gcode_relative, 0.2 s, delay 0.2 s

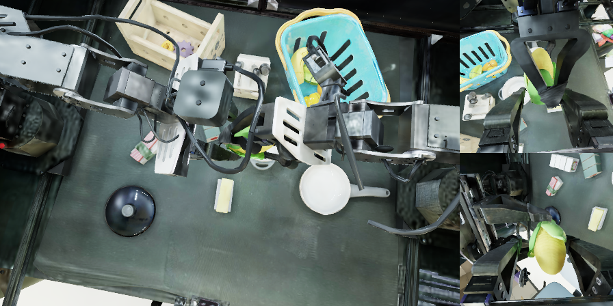R -10 -6 288, -2 77 -64, 1 -64 -77, 57. L -4 1 282, -1 -77 -64, -100 1 0, 42. Camera -107 -10 699, 19 4 -98, 17 -98 0

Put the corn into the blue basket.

T1 G91 G1 X0.1 Y0.2 Z0.4 A-0.1 B0.0 C0.1 S47.0
T2 G91 G1 X0.0 Y0.0 Z0.0 A0.0 B0.0 C0.0 S39.4
